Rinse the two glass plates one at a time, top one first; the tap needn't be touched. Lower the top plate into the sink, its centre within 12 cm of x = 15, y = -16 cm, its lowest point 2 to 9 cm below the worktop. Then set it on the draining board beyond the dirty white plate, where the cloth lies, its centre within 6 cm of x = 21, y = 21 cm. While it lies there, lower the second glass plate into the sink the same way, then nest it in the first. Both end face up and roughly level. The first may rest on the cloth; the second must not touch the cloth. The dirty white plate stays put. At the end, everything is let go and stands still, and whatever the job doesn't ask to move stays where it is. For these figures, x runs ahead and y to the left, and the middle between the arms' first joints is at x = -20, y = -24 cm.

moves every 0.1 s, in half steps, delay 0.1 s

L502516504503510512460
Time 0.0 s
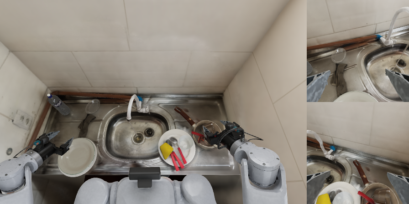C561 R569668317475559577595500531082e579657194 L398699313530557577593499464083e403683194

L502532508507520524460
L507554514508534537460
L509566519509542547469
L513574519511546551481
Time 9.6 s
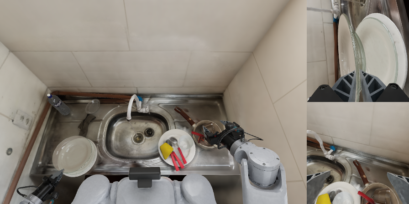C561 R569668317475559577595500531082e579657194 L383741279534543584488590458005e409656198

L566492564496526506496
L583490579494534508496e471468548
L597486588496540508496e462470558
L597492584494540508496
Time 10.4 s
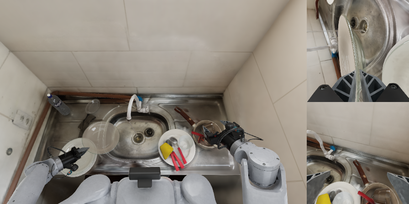C561 R569668317475559577595500531082e579657194 L416739310561554558460584463005e396653216

L608520573496536506496
L610520573496536506496
L594532562496530506496
L577540551498524506496
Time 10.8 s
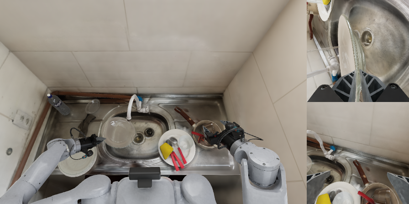C561 R569668317475559577595500531082e579657194 L436744324569561539447580471005e384663231

L550560529496512506496
L533570514498504506496
L518566501496500506496
L516554499496500504496
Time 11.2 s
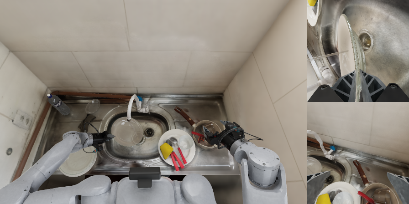C561 R569668317475559577595500531082e579657194 L445755329569565532441576473005e379675242

L508530500
L502512500
L498504500
L498504500
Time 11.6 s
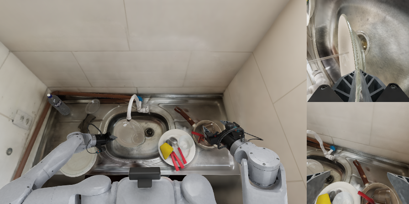C561 R569668317475559577595500531082e579657194 L447760329568566531440575473005e378679245

L498504500
L498504500
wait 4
L494470500500500498496
L486440497502500494496
L454414503506494492496
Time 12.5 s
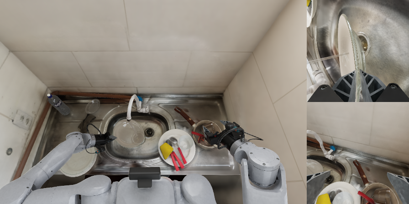C561 R569668317475559577595500531082e579657194 L446755328570564531442577472005e379675242

L428404504509486491496
L387436511506474496496
L363472512504466500496
L351488509502462500496
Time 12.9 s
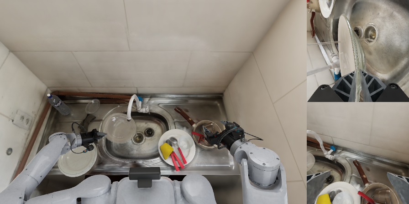C561 R569668317475559577595500531082e579657194 L431742330569559542450581469005e382666234

L353486509502462498496
L353484509502462498496
L355484509504464498496
L357500509506464496496
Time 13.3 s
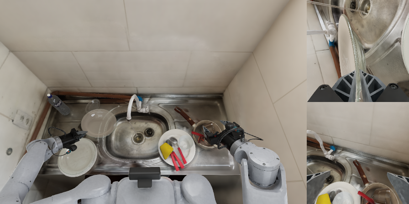C561 R569668317475559577595500531082e579657194 L402740332557556560461583459005e385662230

L359516509510466493496
L375538508511470491496
L387550507510474493496
L434560504506484496496
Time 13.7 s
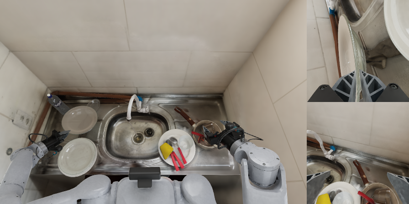C561 R569668317475559577595500531082e579657194 L373745334543548577477588459005e382667232

L472562502502492498496
L498548502
L498534500
L498514500
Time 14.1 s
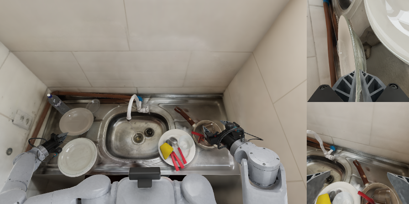C561 R569668317475559577595500531082e579657194 L369754334541546578479589459005e380673236

L498506498
L498504498
L498504498
L498504498
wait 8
L498504498492502506514
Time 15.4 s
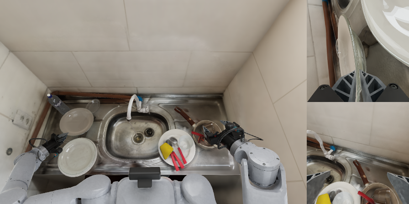C561 R569668317475559577595500531082e579657194 L369756335541546579479589459005e380673237

L496508496483502509514
L496500500483500509510
L498498502483500509500
L498500500485500509500
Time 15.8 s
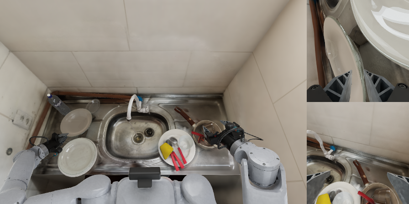C561 R569668317475559577595500531082e579657194 L368759333538558572473581448017e380672236

L498500500487500509500
L498504496488500507500
L498504498488500507500
L497500490490500505500
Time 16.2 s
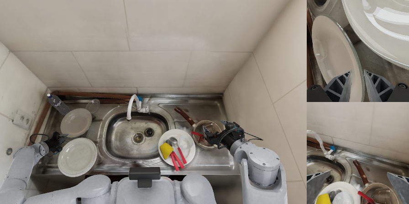C561 R569668317475559577595500531082e579657194 L367761332534569564469573439017e380670236

L495494486496502504500
L489478479
L485462475
L482442459
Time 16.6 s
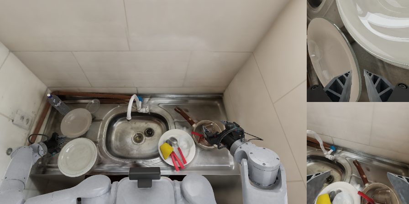C561 R569668317475559577595500531082e579657194 L365758327533572561466570437017e382667233

L481430447
L505452414508494494500
L533480388517490491500e550446431
L550500367515488487500e557456425
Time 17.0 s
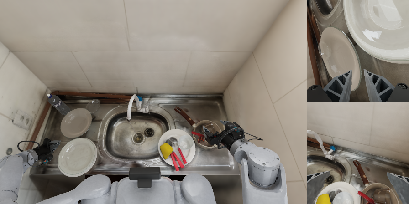C561 R569668317475559577595500531082e579657194 L365749315533568566469574440017e388660225

L552500365515488487500
L552498369519486485500
L552498373519486485500
L539506392519488487500
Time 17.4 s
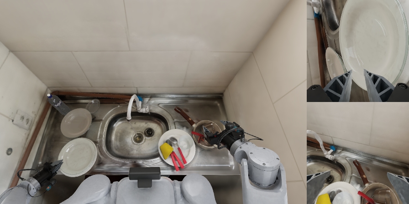C561 R569668317475559577595500531082e579657194 L377749284534555576482584448017e399655209

L527512412519490489500
L508526442517492491500
L492536463516494493500e481548491
L493524488510498497500e480532501
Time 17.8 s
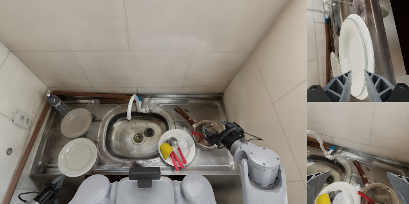C561 R569668317475559577595500531082e579657194 L380753271533544584489590457017e403659201

L498510496
hold
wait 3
L503502512504500500500
L507506524506500502500
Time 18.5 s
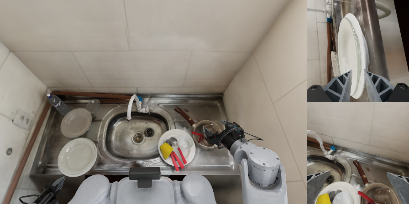C561 R569668317475559577595500531082e579657194 L380755270533541585490591460017e401663202

L510508529506500500500
L514504527506502496500
L513502525506502496500
L511500525506500498500
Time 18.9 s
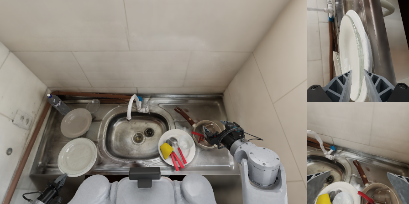C561 R569668317475559577595500531082e579657194 L381756275533538586490592463017e400665202

L512500527
L514500529
L511496521
L505494512
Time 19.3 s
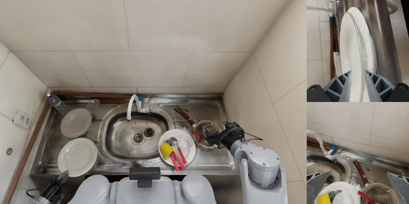C561 R569668317475559577595500531082e579657194 L383757279533537587490593464018e399666202

L502494508
L502496508
L504496506
L504496504
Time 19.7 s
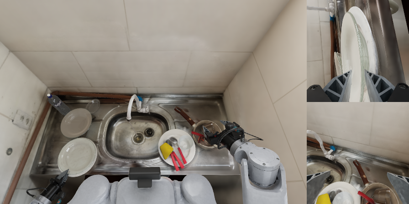C561 R569668317475559577595500531082e579657194 L383757280533537587490593465018e399666202

L502496504
hold
hold
hold
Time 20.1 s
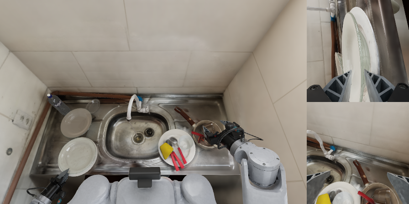C561 R569668317475559577595500531082e579657194 L383756280533536587490593465018e399666202

L498502496502500498482
L496502492502500498482
L498506494498500500494
L498502498498500500495
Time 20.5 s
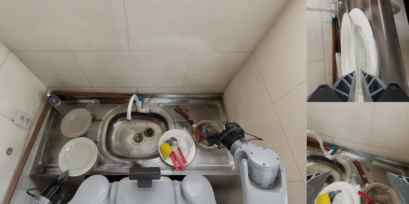C561 R569668317475559577595500531082e579657194 L383756280534535587491594466006e399666202

L498468498500500500495
L498436500502500500495
L496428500
L496436498
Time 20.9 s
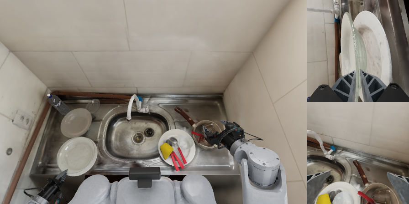C561 R569668317475559577595500531082e579657194 L384749280535535587491594466006e401662201

L496462498
L496486498
hold
hold
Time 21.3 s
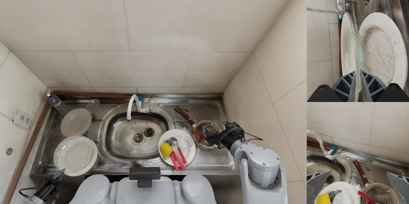C561 R569668317475559577595500531082e579657194 L383743279534535587491594466006e404657201

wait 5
L517496519496508502495
L538492536494516506495
L568484564494526508495
L585482579489534509495
L595478588489540509495
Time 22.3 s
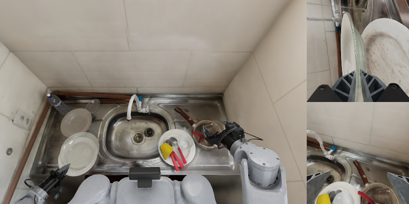C561 R569668317475559577595500531082e579657194 L394741290545543578480590462005e403654205

L597478588489540511495
L599486586489540511495
L603492584491540509495
L607504581494540508496e447508575
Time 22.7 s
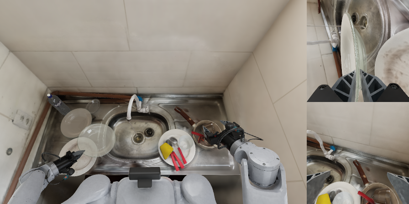C561 R569668317475559577595500531082e579657194 L410738306558552563465585462005e399651213

L608514577494538508496e443522581
L610522573494536508496
L612520573496536506496
L597530560496532506496
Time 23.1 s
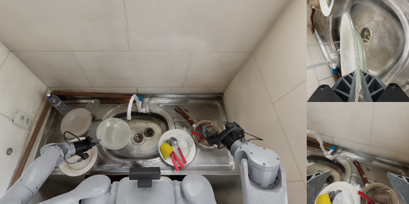C561 R569668317475559577595500531082e579657194 L431741321568559544450580468005e388657228

L579540551498524506496
L552560529498512506496
L537570512498504506496
L522566501496502506496
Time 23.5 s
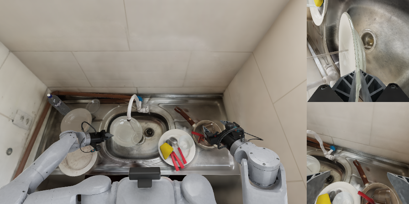C561 R569668317475559577595500531082e579657194 L444751329569564533442577473005e380671242

L518552499496502504496
L508528500
L504510500
hold
